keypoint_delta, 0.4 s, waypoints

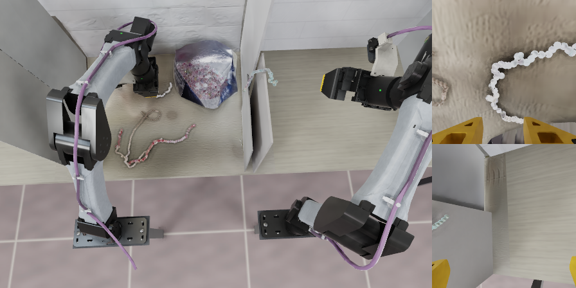R 284 587 315, -33 79 51, 93 37 3, 93. L -197 822 443, 2 100 9, -6 -9 99, 27. Camera 878, 0 95 30, 100 0 0

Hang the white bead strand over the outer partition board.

R500500500 L500506498498501499500500490
